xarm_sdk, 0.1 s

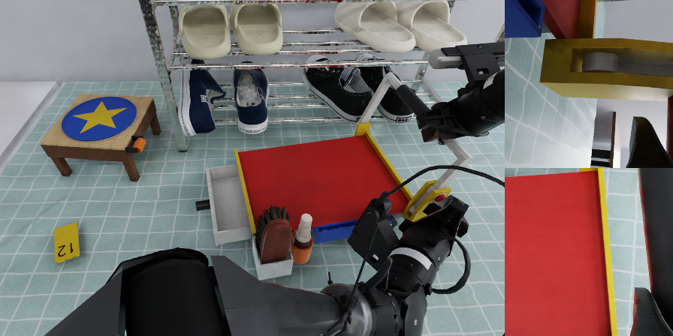R 404 -256 200, 50 5 -87, 12 -99 1, 26. L 293 -247 132, 71 -68 -16, 5 -18 98, 35. Camera 6 48 538, 69 0 -72, -1 -100 -1
right.set_servo_cartesian([403.7, -255.7, 200.0, 179.6, -30.0, 7.1])
right.set_gripper_position(222)
left.set_servo_cartesian([292.9, -246.9, 132.3, 99.2, -5.3, 45.5])
left.set_gripper_position(295)

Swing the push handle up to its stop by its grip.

right.set_servo_cartesian([401.9, -255.4, 199.9, 179.7, -29.5, 7.0])
right.set_gripper_position(221)
left.set_servo_cartesian([289.1, -250.8, 135.3, 98.7, -5.4, 44.7])
left.set_gripper_position(300)
